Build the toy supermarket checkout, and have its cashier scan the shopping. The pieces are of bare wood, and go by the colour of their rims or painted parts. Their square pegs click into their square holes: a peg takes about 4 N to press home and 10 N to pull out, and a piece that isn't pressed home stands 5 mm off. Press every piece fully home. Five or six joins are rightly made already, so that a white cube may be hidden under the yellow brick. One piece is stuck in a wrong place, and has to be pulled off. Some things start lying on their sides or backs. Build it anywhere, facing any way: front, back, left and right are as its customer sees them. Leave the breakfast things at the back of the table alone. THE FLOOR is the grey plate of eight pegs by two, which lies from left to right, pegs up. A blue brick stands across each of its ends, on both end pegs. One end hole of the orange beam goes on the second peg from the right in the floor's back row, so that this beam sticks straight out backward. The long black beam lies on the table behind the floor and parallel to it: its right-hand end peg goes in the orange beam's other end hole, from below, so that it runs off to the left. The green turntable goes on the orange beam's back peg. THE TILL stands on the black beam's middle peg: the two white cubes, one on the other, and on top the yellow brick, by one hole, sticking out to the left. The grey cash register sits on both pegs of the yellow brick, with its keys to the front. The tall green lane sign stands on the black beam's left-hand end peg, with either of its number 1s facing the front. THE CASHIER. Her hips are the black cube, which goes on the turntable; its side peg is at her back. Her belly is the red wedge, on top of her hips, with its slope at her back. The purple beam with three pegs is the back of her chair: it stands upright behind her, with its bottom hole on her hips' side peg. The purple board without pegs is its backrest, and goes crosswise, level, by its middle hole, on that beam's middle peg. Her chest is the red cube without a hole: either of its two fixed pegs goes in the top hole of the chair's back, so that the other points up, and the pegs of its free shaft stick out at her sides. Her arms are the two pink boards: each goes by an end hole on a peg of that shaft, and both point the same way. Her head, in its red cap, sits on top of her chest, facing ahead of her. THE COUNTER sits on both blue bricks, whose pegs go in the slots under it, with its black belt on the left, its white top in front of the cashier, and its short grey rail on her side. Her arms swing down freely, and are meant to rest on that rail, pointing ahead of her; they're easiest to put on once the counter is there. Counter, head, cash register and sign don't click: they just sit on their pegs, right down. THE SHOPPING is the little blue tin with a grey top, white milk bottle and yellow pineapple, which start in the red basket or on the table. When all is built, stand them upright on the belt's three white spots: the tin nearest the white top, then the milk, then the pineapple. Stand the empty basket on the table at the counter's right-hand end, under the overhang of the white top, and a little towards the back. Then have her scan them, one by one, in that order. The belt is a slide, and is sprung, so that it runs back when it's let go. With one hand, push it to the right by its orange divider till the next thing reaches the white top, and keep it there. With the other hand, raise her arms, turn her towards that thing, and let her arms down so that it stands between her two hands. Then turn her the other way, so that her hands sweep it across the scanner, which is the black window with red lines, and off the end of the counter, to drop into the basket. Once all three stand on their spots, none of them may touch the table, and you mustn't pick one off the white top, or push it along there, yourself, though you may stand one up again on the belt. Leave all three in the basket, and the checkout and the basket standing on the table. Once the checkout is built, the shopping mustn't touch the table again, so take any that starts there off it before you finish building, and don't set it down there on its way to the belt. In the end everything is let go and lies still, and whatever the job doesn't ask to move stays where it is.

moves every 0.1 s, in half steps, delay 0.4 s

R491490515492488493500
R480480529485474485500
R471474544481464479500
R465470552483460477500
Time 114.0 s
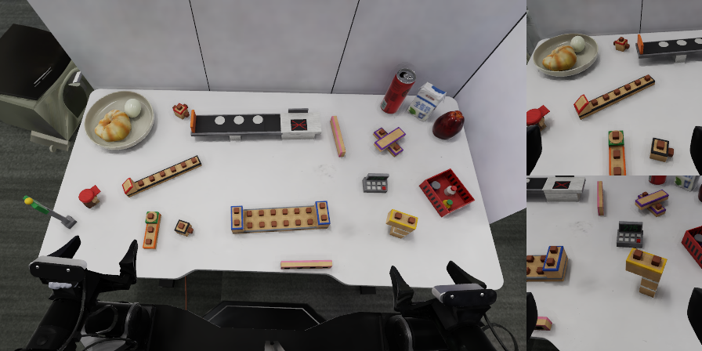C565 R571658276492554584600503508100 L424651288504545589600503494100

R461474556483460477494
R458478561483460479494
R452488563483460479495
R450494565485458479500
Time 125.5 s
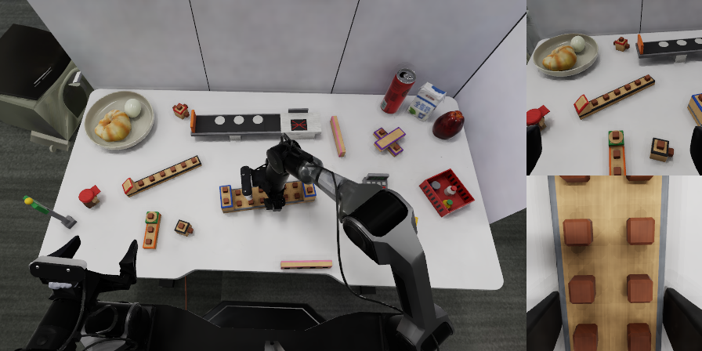C565 R500713334485599497487501599070 L424651288504545589600503494100

R502504498
R506490498 L501494516489504511494
R508474498 L502488534479510521494
R512450497 L501484550472516528491
R514428499 L504484558470518528493
R512442501 L504488564470520528490
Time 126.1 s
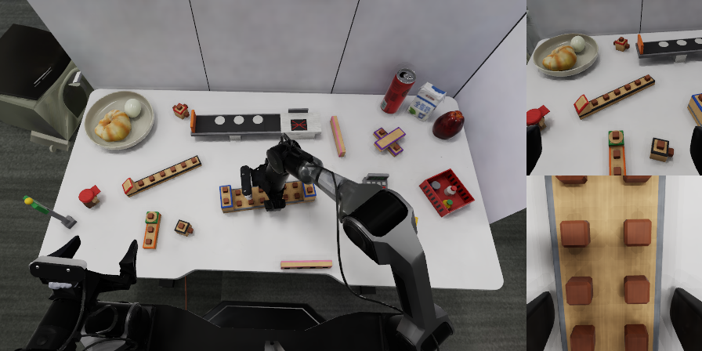C565 R500713334484599497487501599076 L424651288504545589600503494099

R506462504 L502494570470520530493
R504482502 L503504574470524528491
R504490502 L503510578470524526493
R502490502 L503518582469526522490
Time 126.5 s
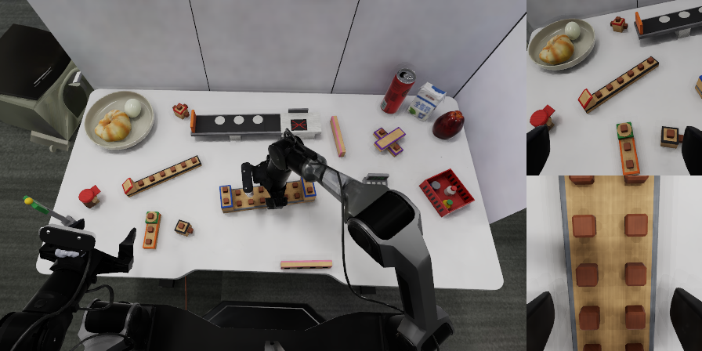C565 R501707334484599497487501599076 L425650296503560580598515485087

R502490502 L505522584469526520493
R502490502 L506516560481518513500
R502492502 L504522558483518511493
R500496502 L502530564479520511494
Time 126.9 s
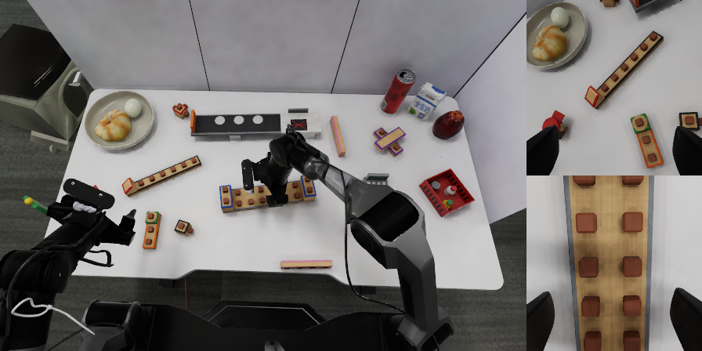C565 R502705334484599497487501599076 L424651307500575566591527469074

L501522554485518511500
L501530556485518509493
L500540560480518507493
L499538556482518507500
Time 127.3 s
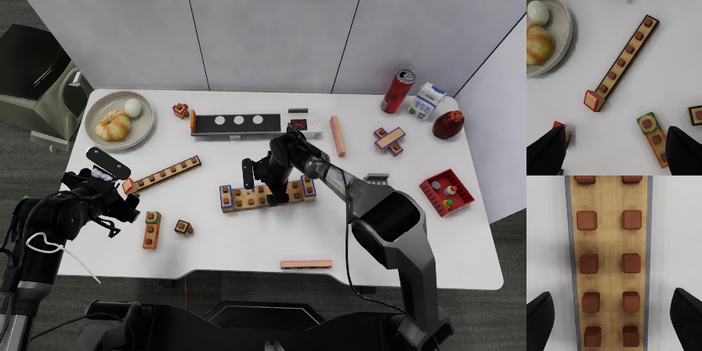C565 R502704334484599497487501599076 L425655317500584554584529455065

L501546554480520505494
L501554556480520505494
L501554554480518505500
L499560550480520505500
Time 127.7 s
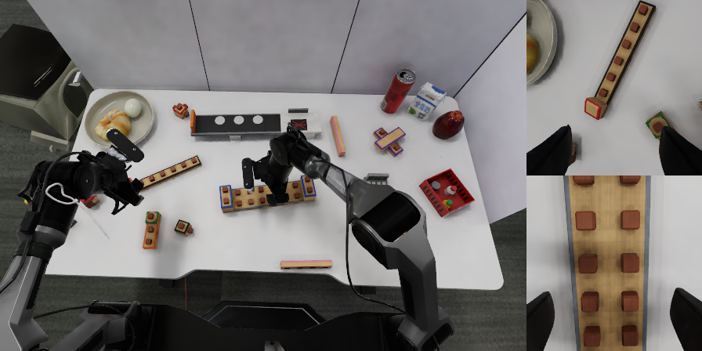C565 R502704334484599497487501599076 L424662326499591542577528442057

L499566550480520503500
L497568548480520503500
L499574544480520501500
L498576540480520501500
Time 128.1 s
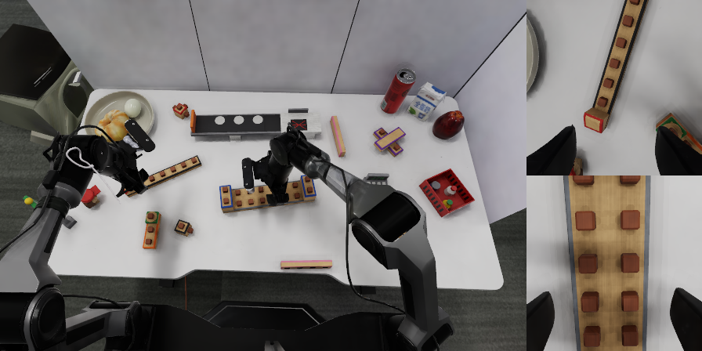C565 R502704334484599497487501599076 L424671335500595530569522431052

L498574536480518501500
L500552526486514501500
L499544518490510499500
L499540514490510499500
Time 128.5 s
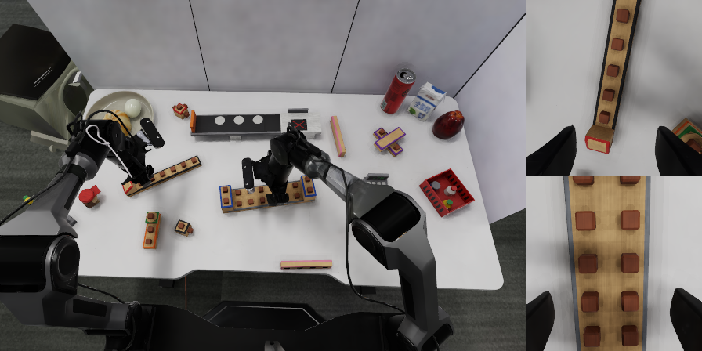C565 R502704334484599497487501599076 L423683342500598518559514421052

L499538512492508498500
L501534512492508498500
L501528510494506498500
L500524508496504498500
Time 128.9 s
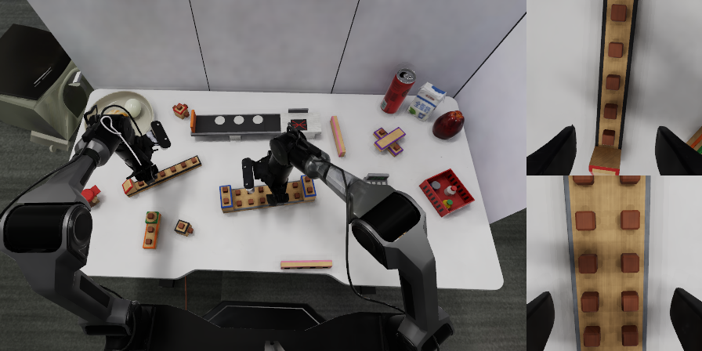C565 R502704334484599497487501599076 L422693345500600509552507415052

L500520506496504496500
L500520508496504496500
L502518508
L502518506496502498500
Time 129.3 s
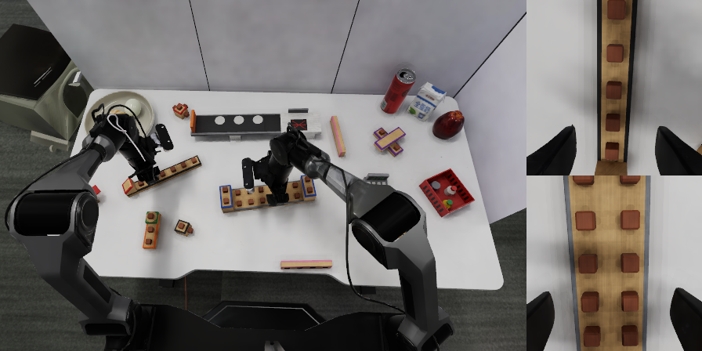C565 R502704334484599497487501599076 L422698347500600504549504413052

L502512506
L502508504
L502504502
L502502502
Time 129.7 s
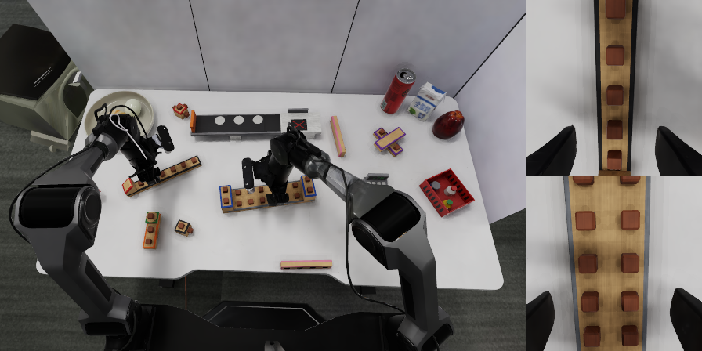C565 R502704334484599497487501599076 L422701347501600502546501411052

hold
hold
hold
hold
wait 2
